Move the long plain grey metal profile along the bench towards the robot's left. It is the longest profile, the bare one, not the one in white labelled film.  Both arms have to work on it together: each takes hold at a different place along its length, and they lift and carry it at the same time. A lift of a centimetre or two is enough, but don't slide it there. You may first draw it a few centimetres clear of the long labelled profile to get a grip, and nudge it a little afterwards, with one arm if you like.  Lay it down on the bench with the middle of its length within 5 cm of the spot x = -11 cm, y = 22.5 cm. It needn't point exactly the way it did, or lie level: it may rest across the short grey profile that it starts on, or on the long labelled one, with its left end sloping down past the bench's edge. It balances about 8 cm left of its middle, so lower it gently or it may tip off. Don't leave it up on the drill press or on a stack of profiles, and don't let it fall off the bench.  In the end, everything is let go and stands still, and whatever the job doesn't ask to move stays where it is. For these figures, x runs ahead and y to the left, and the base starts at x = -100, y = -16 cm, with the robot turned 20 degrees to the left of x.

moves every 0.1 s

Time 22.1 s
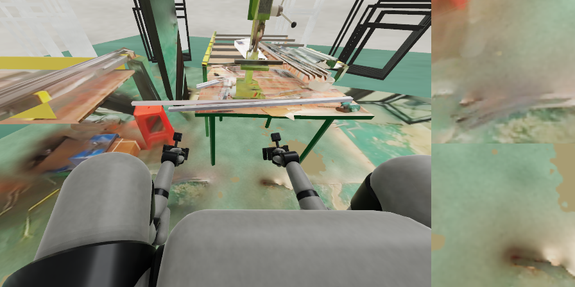C546 R584656383510566575598483502090e575604266 L443657384486566574597523498089e454603267

R496496499499497499460 L500496499498502501467 B500500501
R493494497497495499460 L499492498497504502466
R488488496495491497472 L499485498495509504480
R486485495493489495492 L499480497494511505500
R484477496493486494500 L497476496492513506500
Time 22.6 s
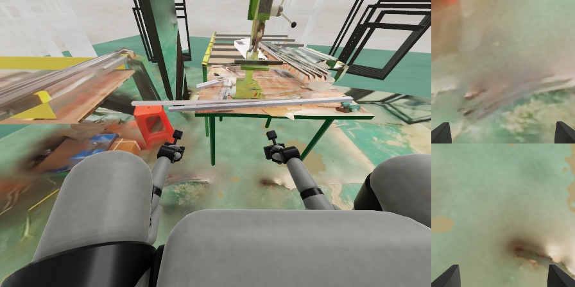C546 R577651381503571570596479517046e580602266 L443652382491572569595527484055e447600267

R483475496493485494500 L497475496491514506500
R484475496492485493500 L496474496491515507500
R483476495491484493500 L496473495491515507500
R483474496492484493500 L497474495491514507500
R485473497493485493500 L496474495491514507500
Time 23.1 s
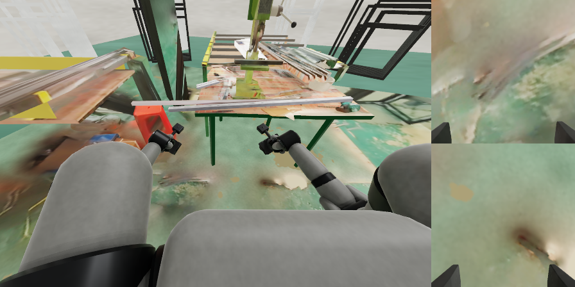C546 R566640378493581558584474547046e591591272 L442640379499583556583532455055e432586271

R484473497493485494500 L497473495491514507500
R484473497492485494500 L495473495490514507500
R484472497492485493500 L496472496491514507500
R484472498493485493500 L495471496491514507500
R485472498493485493500 L494472495491514507500
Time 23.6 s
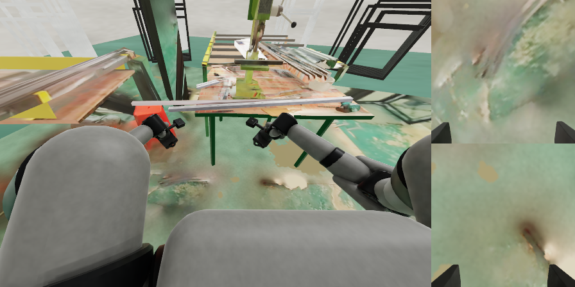C546 R554627375487590542563475573046e598573283 L441629375501592540565529430055e422567276

R487473498492486493500 L495471497491515507500
R486472498493486493500 L495472497492515507500
R485471500493486493500 L496472497492514507500
R484472499493485493500 L496472497491514507500
R483471500493485494500 L497473497491515506500
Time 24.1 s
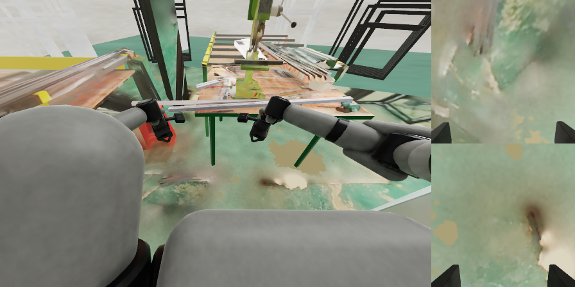C546 R546616371490597523539482590046e596553293 L440616372498597523541521411055e419549279

R478470499493485495500 L497472497491515506500
R478470500493485494500 L497473495491514507500
R478471499493484494500 L498474495491514506500
R477471498493484495500 L498474495491515506500
R479474498494486495500 L497477495491514506500
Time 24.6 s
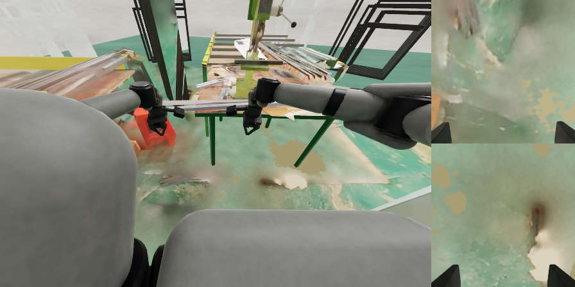C546 R536603369495600507511493599046e589536299 L438604369491599507516508402055e420537281

R481477498494487495500 L498479495492512506500
R485483498495490496500 L499484497494509504500
R489486499496493497500 L501489498495508503500
R495494500498497499500 L501496499497504501500e504490502
R498498500 L503500499e503492501
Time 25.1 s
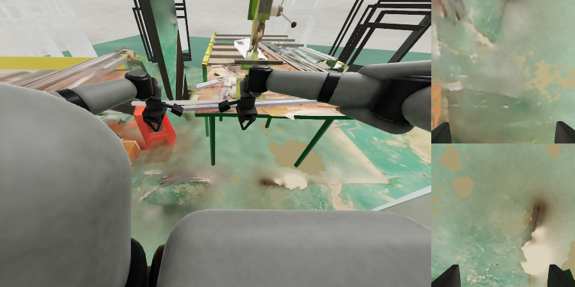C546 R530597368500600500498500600046e583529301 L436598367485599498504499400055e421532281

L503499501
L504498502
L504500502
L504500502
L503500501
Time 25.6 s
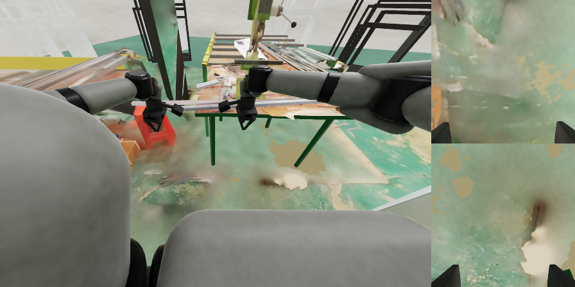C546 R530597368500600500498500600046e583529301 L437598367485599499504499400055e421531281

L502500501
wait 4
B504502500
B509505500
B513508500
B516510500
B517511500
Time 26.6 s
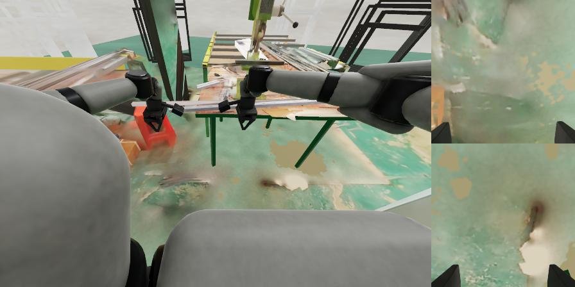C546 R530597368500600500498500600046e583529301 L437598367485599499503500400055e421531281

B517511500
B516511500
B516511500
B516511500
B516510500
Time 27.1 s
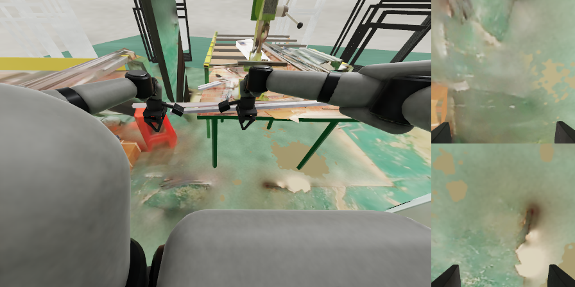C546 R530597368500600500498500600046e583529301 L437598367485599499503500400055e421531281

B517510500
B517511500
B517511500
B517511500
B517511500
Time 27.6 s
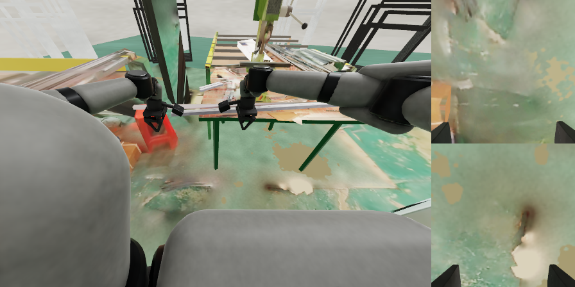C546 R530597368500600500498500600046e583529301 L437598367485599499503500400055e421531281

B516511500
B516511500
B516511500
B517511500
B517511500
